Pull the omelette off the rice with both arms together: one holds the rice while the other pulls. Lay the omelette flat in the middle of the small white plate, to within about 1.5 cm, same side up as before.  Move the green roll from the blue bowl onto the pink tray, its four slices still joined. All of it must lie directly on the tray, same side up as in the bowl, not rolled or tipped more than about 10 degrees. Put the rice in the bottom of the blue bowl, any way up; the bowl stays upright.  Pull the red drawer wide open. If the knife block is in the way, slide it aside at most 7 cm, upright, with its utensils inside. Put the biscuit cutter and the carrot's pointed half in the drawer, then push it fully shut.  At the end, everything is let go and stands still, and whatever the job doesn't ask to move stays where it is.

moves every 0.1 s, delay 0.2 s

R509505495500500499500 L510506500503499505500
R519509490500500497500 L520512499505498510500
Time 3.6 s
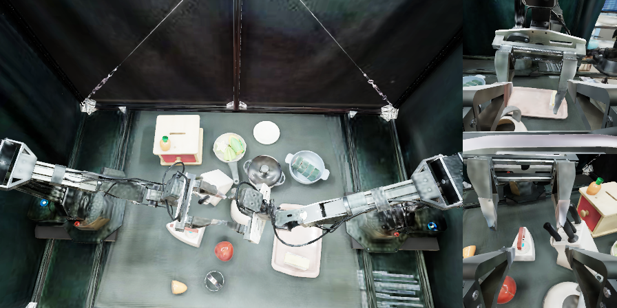C566 R493705300415549521475498403063 L494696295598512485514508599063

R528511483499499497500 L529512496507498513500
R532509479498499497500 L533510494507499514500
R529507482 L528508495506499512500
R529508482498500498500 L528506493505500511500
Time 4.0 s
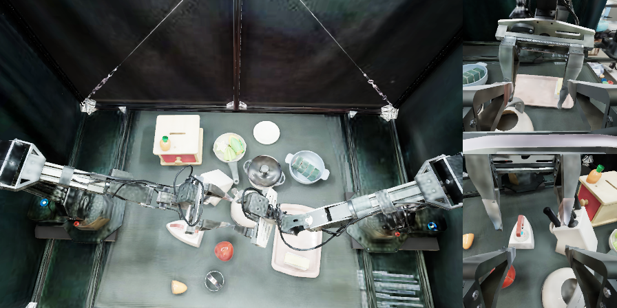C566 R502711296418553520475499403063 L502703294595530488511503599063

R532510482498500497500 L530507490505501512500
R529508482498500497500 L528504489504502510500
R529509482498500497485 L527503486503503510485
R532511482498500497485 L529503484503504511485
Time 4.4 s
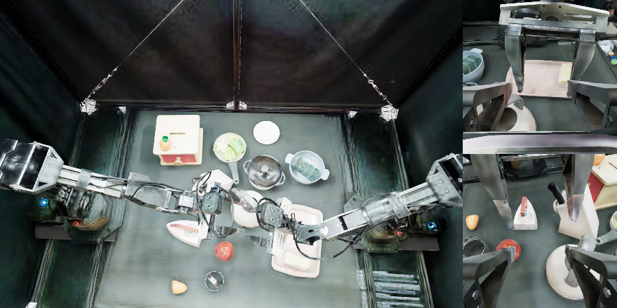C566 R512716291421558520475499403060 L510708291588546489513499599060

R529510483499500498491 L526501484504504509491
R530510482499500498500 L526500483503505508500
R532512482498500497500 L527499480503506508500
R529511483498500497500 L525497481502505507500
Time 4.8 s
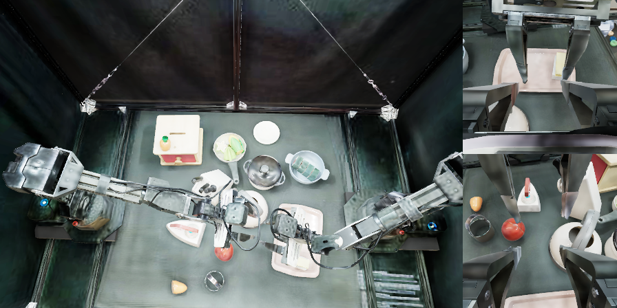C566 R521720286423561520474500403048 L517712286581558487518497598048

R529512483498500496500 L524497479501506507500
R532513483498500496500 L524498477501508507500
R529512484499500497500 L522497479500508506500
R530512484499500497500 L517499482500506505500
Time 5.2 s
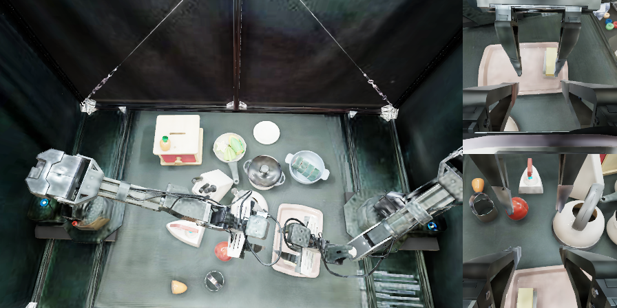C566 R533726279427565519474499403048 L525717277570569482527498596048

R532513483499500496500 L514503486500505504500
R529512484499499497500 L511502489500504502500
R527512486499500497500 L509501494
R524511488499500497500 L508499496500501497500
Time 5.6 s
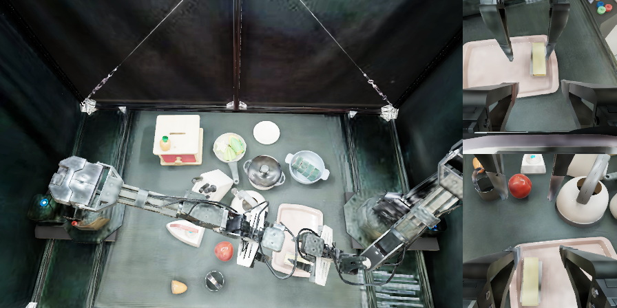C566 R543730274430569518474499403048 L528723273563575478532501595048

R522511490 L508498498500501496500
R519510491500500497500 L507496498500501496500
R515508494 L505494499500501497500
R512507495 L504496499
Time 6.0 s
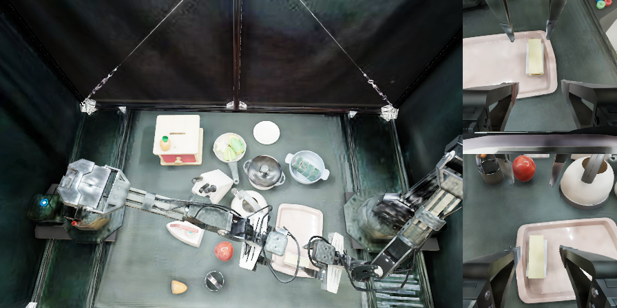C566 R550733270432571517474499403048 L529727272563574478533501595048

R510506496 L503496500
R509506496500500499500 L503496500500500497500
R509506497 L503497500
R508506497500500498500 L502498500
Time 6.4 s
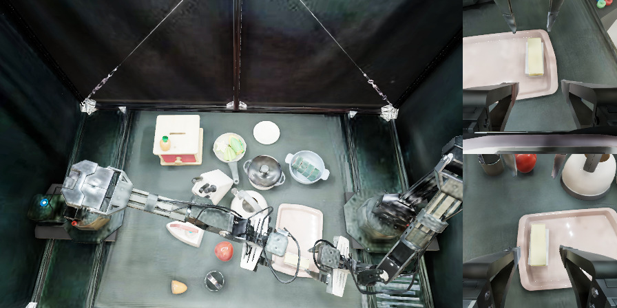C566 R553734269433572517474499403048 L529729272563574478533501595048

R509506497 L502497500
R506505497 L502495499
R504503499 L502492499
R503502500 L502491499
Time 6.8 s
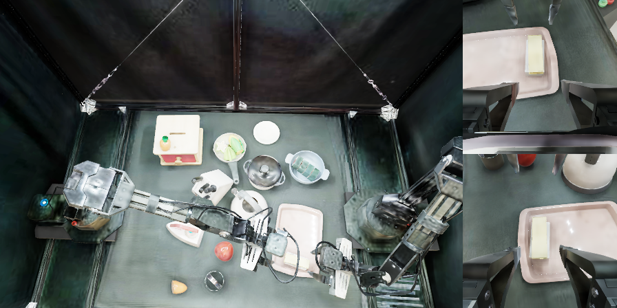C566 R555736267434573517474498404048 L529731272563574478532501595048

R502502500 L502490500
R502502499 L503489500500501497500
R502502500 L502490500
R502502500 L503489500
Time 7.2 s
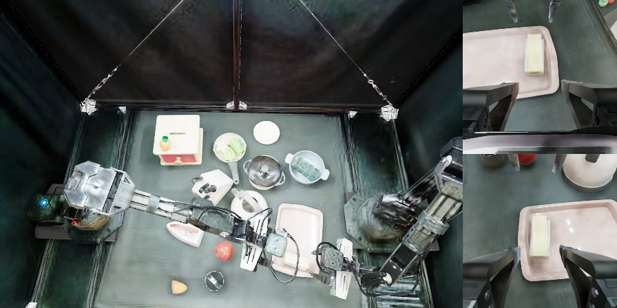C566 R555736267434573517474499404048 L529731272563574478532501595048

R501502500 L502490501
R501502500 L502490501
R502502500 L502490501
R502502500 L503489501
R501502500 L503489501
R501502500 L503489501
L502490501
L502489501
L502489501
L502490501
L502489501
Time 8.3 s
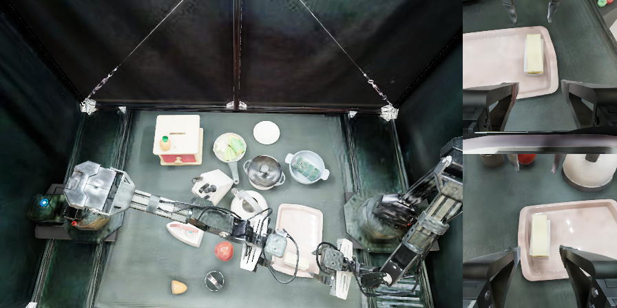C566 R555736267434573517473499404048 L529731272563574477533501594048

L503489501
L503490501
L502490500
L502490500
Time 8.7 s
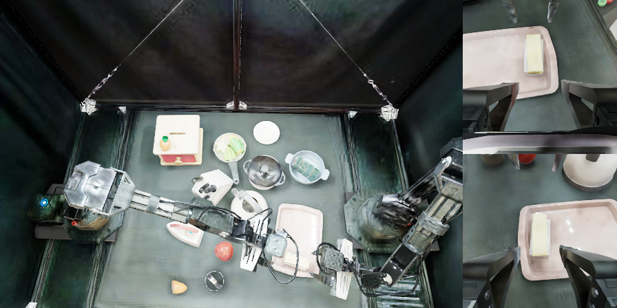C566 R555736267434573517474499403048 L529731272563574477533501594048

L502490500
L502490501
R494508502 L512494500
R488517506 L522498498
R485521507500502500500 L532508495500501499500
R485520509 L536520497
R491513506 L526516499
R493511505 L518519501
